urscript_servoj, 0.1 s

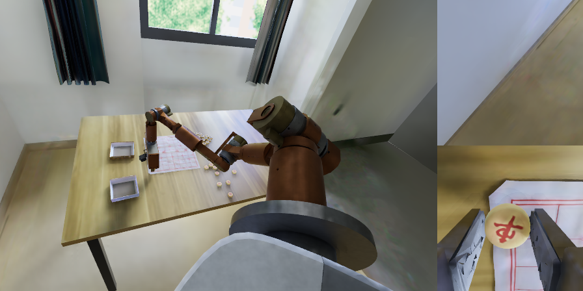R joints 134 -59 -81 -63 31 102 -53, 644 -584 37, 0 0 -100, 75 -67 0, 23. L joints 73 98 -94 -82 10 45 -17, 611 472 -73, 65 2 -76, 2 -100 -1, 84. Base. Head -62 45. Camera 140 -46 778, 27 -74 -61, -87 -47 17
servoj([2.3313, -1.0215, -1.4192, -1.0933, 0.5478, 1.7756, -0.9186]) # right
rq_move(187) # right
servoj([1.2788, 1.7041, -1.6408, -1.4244, 0.1703, 0.7912, -0.2999]) # left
rq_move(0) # left
set_base([0.000, 0.000, 0.0000])
set_head([-1.0765, 0.7853])

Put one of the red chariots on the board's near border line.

servoj([2.3351, -1.0250, -1.4219, -1.0826, 0.5447, 1.7673, -0.9200]) # right
rq_move(220) # right
rq_move(3) # left
set_base([0.000, 0.000, 0.0002])
set_head([-1.0737, 0.7854])
